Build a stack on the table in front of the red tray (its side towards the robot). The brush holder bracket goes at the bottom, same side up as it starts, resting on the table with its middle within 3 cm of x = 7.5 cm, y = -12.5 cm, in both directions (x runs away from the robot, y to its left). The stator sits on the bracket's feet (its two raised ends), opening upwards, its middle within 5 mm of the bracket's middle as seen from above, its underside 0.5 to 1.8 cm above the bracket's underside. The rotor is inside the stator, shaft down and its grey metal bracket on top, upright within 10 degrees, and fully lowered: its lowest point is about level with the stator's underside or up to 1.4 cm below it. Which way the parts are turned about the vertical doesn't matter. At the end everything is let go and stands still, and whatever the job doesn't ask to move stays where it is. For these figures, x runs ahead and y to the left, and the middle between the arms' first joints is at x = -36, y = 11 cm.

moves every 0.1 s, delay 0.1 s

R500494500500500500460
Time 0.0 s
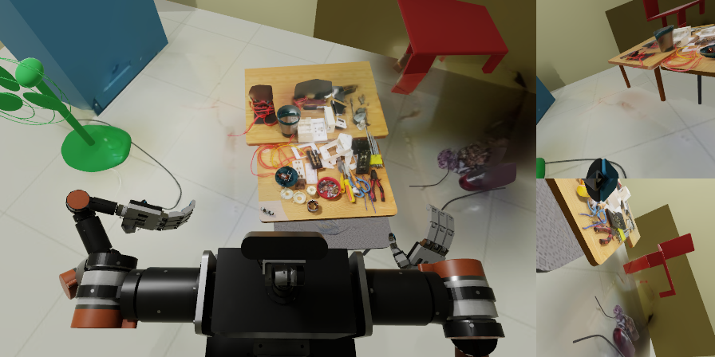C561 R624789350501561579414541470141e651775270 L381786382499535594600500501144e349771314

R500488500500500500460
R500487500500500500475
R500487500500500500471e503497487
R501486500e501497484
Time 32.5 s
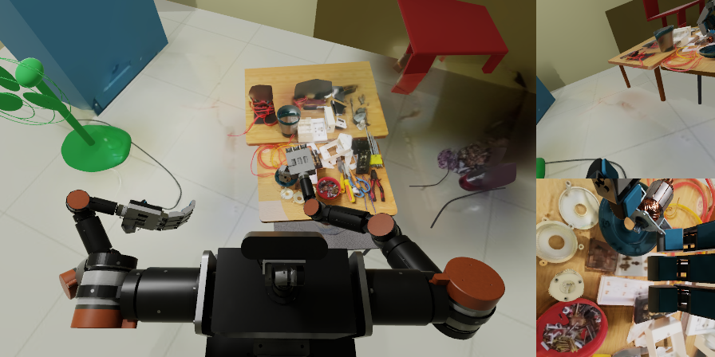C561 R518802427509600501459505409020e587748339 L381786382499535594600500501144e349771314

R500488500
R500486500
R500486500e504502500
R500486501e503503499
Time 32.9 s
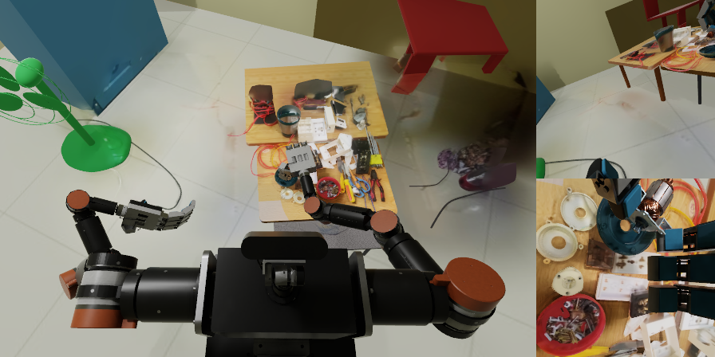C561 R518797427509600502459505409020e589746341 L381786382499535594600500501144e349771314

R499488500
R499486500
R500490500
R500497500
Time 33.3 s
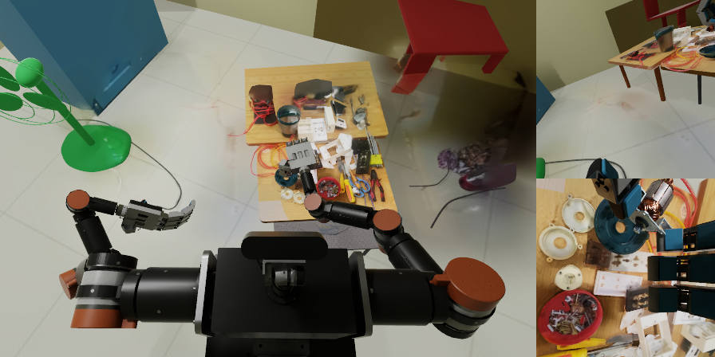C561 R518791427509600501459505409020e591746341 L381786382499535594600500501144e349771314

Re500504497
hold
hold
hold
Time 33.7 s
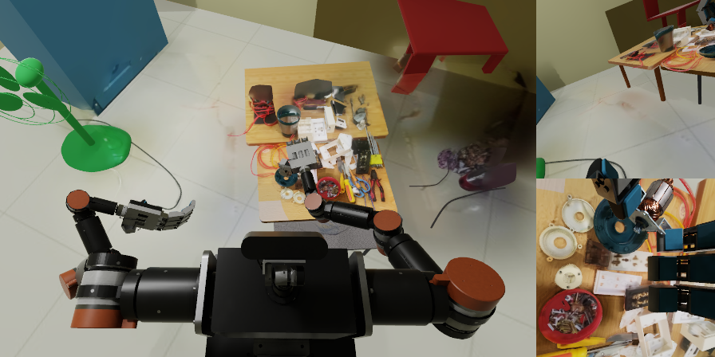C561 R518791427509600501459505409020e591746341 L381786382499535594600500501144e349771314

hold
hold
hold
hold
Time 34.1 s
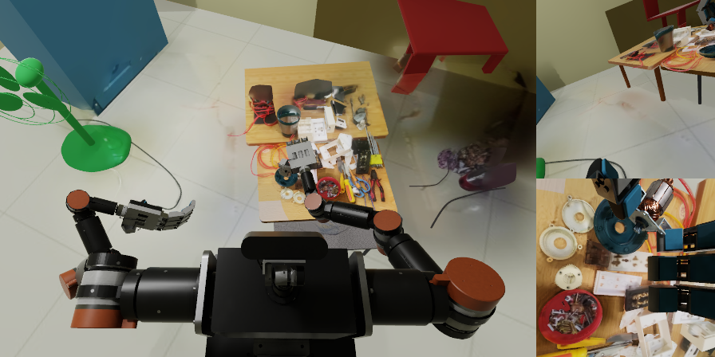C561 R518791427508600501459505409020e591746341 L381786382499535594600500501144e349771314

R501500499500500499500e500500500
R502501497500499496500e501499501
R503503493500498494500e502499501
R506505489500498491500e504499502
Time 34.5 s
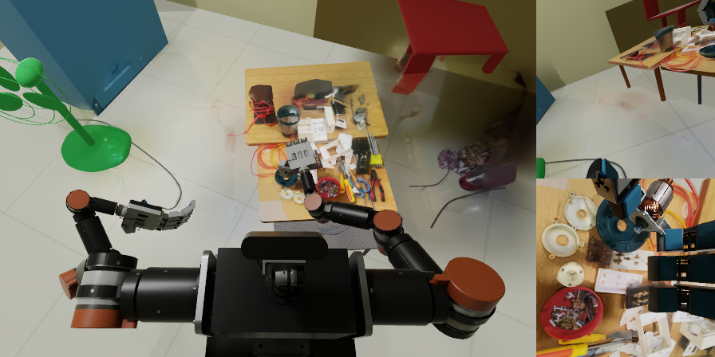C561 R519791426513599501461506408020e591746341 L381786382499535594600500501144e349771314

R509507487500497487500e504499502
R511507484501496485500e505499503
R514507481501496483500e506498503
R518508479500495480500e507498504
